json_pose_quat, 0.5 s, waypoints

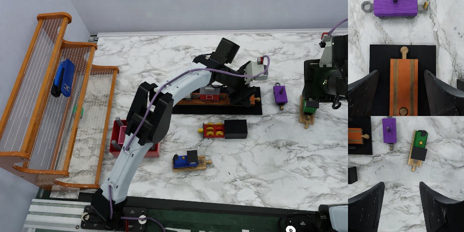R 328 -270 196, 63 3 -78, 5 -100 0, 55. L 431 -114 36, 1 -78 -62, -100 -2 0, 70. Camera -128 5 865, 49 14 -86, 8 -99 -12
{"right": {"position": [0.328, -0.270, 0.196], "rotation": [0.010, -0.943, -0.021, -0.332], "gripper": 0.055}, "left": {"position": [0.431, -0.114, 0.036], "rotation": [0.305, 0.643, -0.631, 0.309], "gripper": 0.070}}

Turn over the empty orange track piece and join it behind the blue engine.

{"right": {"position": [0.328, -0.272, 0.196], "rotation": [0.007, -0.944, -0.017, -0.330], "gripper": 0.056}, "left": {"position": [0.428, -0.114, 0.026], "rotation": [0.308, 0.648, -0.629, 0.298]}}
